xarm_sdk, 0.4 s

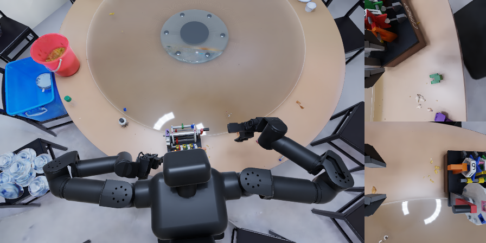R 258 -312 221, 1 26 -97, 100 0 1, 43. L 185 144 162, 32 -27 -91, 45 89 -11, 29. Camera 10 4 1258, 33 -1 -94, -9 -100 -2
right.set_servo_cartesian([258.4, -312.0, 220.9, 179.6, -14.9, 89.8])
right.set_gripper_position(340)
left.set_servo_cartesian([184.7, 144.0, 162.0, -173.2, 24.2, 155.9])
left.set_gripper_position(229)

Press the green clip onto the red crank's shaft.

right.set_servo_cartesian([258.4, -312.0, 221.0, 179.6, -14.9, 89.9])
right.set_gripper_position(349)
left.set_servo_cartesian([162.3, 169.0, 120.7, -175.5, 19.7, 162.6])
left.set_gripper_position(237)
